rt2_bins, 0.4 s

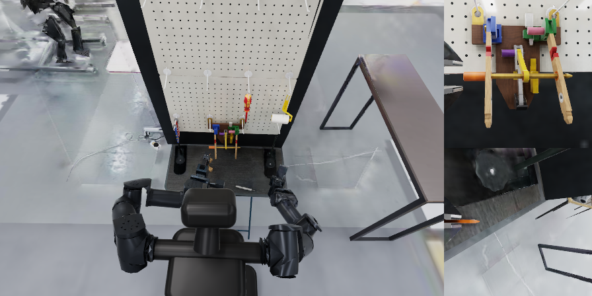R 545 -384 19, 70 -31 -64, -40 -91 0, 4. L 538 49 258, 98 -20 0, 1 2 -100, 23. Camera -149 -43 1369, 55 1 -83, 3 -100 1

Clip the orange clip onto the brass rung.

0 125 129 142 128 128 128 255 128 128 128 128 128 128 202
